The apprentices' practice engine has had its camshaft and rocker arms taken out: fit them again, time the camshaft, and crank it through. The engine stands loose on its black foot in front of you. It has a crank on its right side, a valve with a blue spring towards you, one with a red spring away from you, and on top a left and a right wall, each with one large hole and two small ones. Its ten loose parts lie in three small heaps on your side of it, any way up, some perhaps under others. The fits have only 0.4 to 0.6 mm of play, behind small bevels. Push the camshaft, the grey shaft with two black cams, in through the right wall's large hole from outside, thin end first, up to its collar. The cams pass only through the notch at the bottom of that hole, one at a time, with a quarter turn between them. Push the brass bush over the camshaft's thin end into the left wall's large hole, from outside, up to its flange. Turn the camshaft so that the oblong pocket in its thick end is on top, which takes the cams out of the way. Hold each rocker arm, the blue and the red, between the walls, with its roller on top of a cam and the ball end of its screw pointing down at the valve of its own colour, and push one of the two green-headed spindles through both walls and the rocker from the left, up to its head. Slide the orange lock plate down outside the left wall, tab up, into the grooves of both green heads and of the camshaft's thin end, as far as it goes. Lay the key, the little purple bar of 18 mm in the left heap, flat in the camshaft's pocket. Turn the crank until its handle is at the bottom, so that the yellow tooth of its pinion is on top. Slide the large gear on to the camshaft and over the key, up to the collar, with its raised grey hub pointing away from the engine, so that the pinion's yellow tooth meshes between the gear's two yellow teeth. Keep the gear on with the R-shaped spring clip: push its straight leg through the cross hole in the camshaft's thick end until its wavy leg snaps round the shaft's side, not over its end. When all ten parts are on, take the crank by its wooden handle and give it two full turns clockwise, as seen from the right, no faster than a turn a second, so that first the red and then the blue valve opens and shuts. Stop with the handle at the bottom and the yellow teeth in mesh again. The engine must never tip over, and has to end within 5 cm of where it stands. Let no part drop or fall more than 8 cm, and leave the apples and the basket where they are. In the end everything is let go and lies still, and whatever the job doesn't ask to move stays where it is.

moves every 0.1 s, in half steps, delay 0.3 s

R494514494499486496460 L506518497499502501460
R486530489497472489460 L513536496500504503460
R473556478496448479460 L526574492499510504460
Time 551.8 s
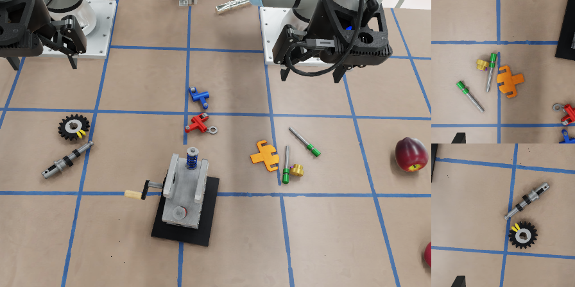C560 R435619354494599509401496487087 L548615350497600502400497497088

R464578471495426472490 L534604489499514507490
R454602461492402463460 L547640485496518510465
R445620456491386456470 L555668482496522513481
R438634451489374452483 L561688479496524513500
R436642448488366448483 L564700480494526514500
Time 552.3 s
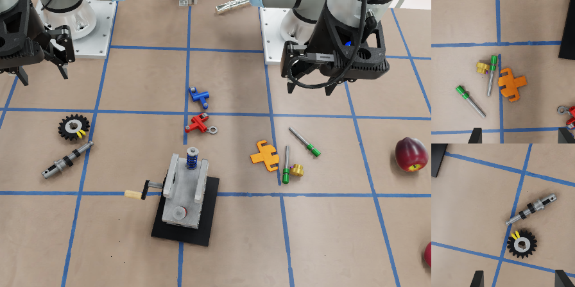C560 R433625352500600508405503468054 L551623349496600501400496500057

R433646448488364445493 L565704481494526514500
R431648447488360445500 L564706482496526516500
R430652448488358442500 L555698485496526513500
R428656447488356442500 L548688486496524513500
R430658448488354442500 L534664489497520511500
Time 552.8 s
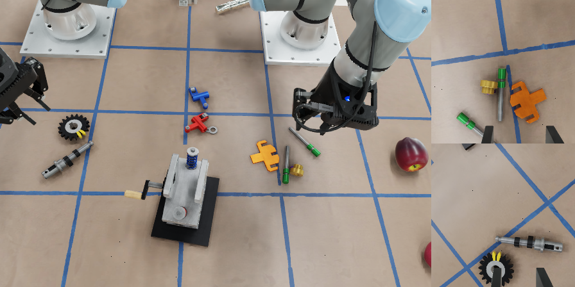C560 R424644345519598510445519418031 L560651346489599500401489513046

R433662451487352440500 L521642493496518510500
R442656461488360445500 L510610496499512507500
R451650470489370446500 L501584499499508504500
R468628484491392456500 L499556499
R483606497493414465500 L499534499
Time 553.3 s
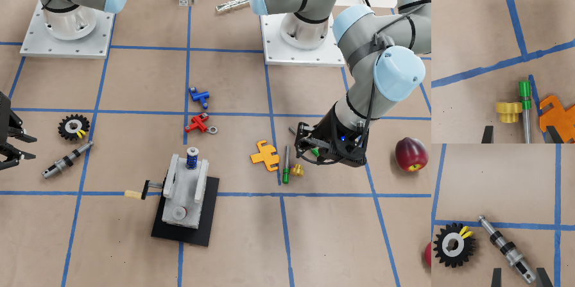C560 R414666338534591525518520404031 L566678344483598499405483525046

R496580507496442476500 L499518499
R504560513497466486500 L500510500
R507540510499480493500 L500504500
R507524507500490497500
R506514506
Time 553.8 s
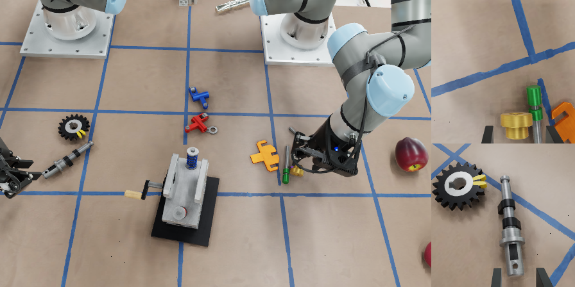C560 R410685335536584540568506427031 L566686344481598500405482527046

R503508503
R501504501
hold
hold
hold
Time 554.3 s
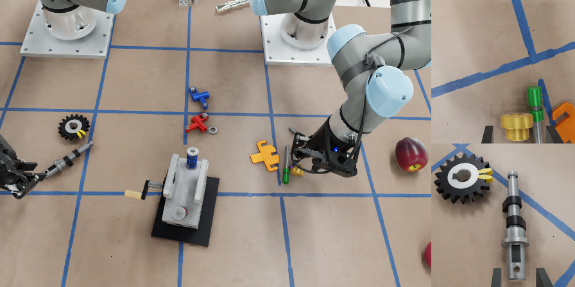C560 R410688336535584542572505431031 L566687344481598500406482527046

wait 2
R506506506499502499500 L497508497506496503500
R510514513 L497518494511492506500
R515526519 L494532494510492504500
R520534523 L492544497508494503500
R520536523 L492544500506496503500
R518536521 L492540500
R515532519 L493530501
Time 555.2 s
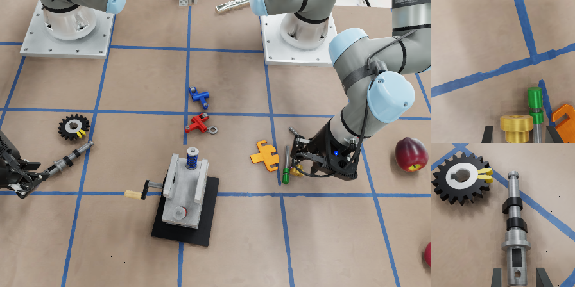C560 R412690338535584542572504431031 L566688344480598502405480525046

R513526516 L494522503
R510518510 L496514501
R507512507 L496508501
R504506504499500499477 L497506500
R501504501499500499477 L499504501
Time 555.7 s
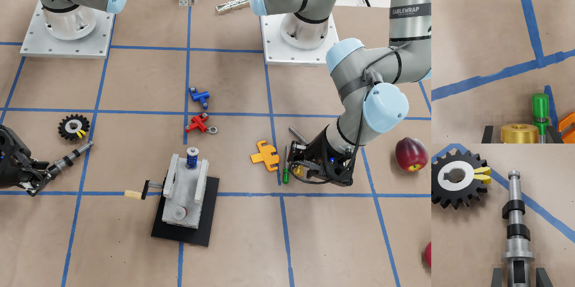C560 R414695341536584542572504431031 L565693343479598503405479523046

R501502501499500499477
hold
R500500500500502500487
R500500500500502500487
R500500500500502500487
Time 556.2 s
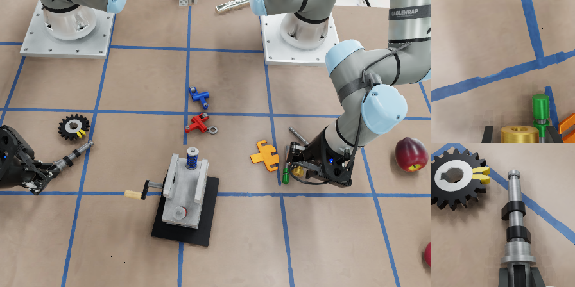C560 R415696341536584541572503431020 L565694343479598504405478523046

hold
L499502499
L499506499
L497508500
L497510500
L497508500
L497506500
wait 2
L500500500501502501477
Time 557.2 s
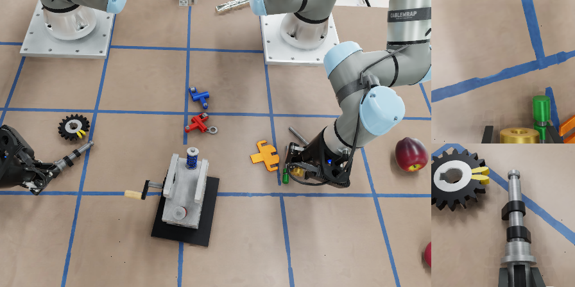C560 R415697341536584541572503430020 L565695343479598504405478523046

L500500500500502503477
L501500499499502501477
hold
L503498497500500500484
L501498499500500500489
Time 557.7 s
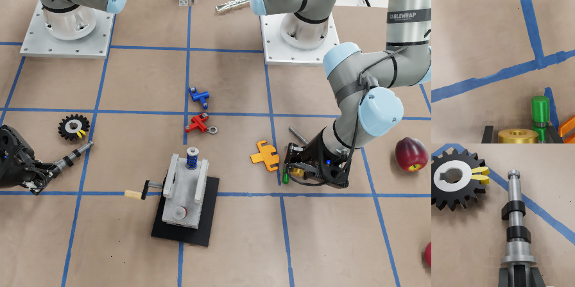C560 R415697341536584541572503430020 L564696344478598504405478523042

L501500501500500500489
L500500500500500500489
hold
hold
hold
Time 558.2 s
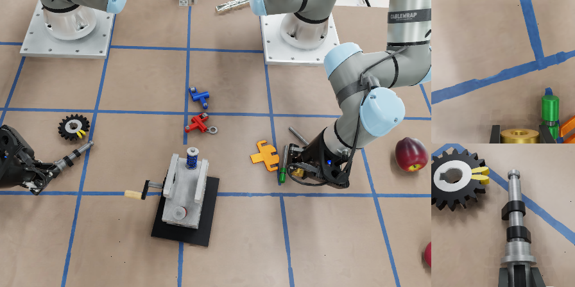C560 R415697341536584541572503430020 L565695343478597504406478524034

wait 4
R500482500 L500482500
R500464500499502499490 L501464501497500500490
R506438497487514496490 L527450488482502501490
R511414492476526493490 L553442471466504502490
R536386482461546485490 L568466464458504502490
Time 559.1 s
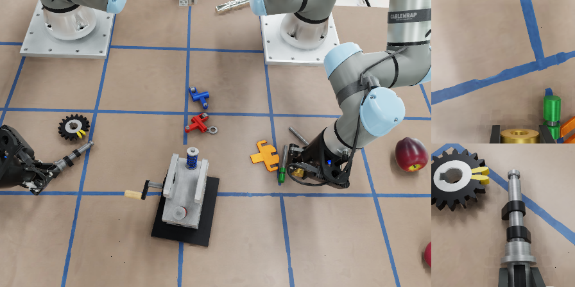C560 R415696341536584541572503430020 L565695343478597504406478524034

R560364472445562481490 L575492460453506504490
R592352460434576475490 L558516468463504502490
R617346450425584472490 L540532478476502501490
R636352445423588469490 L523530489486502500490
R648356442420588469490 L511522494494500500490
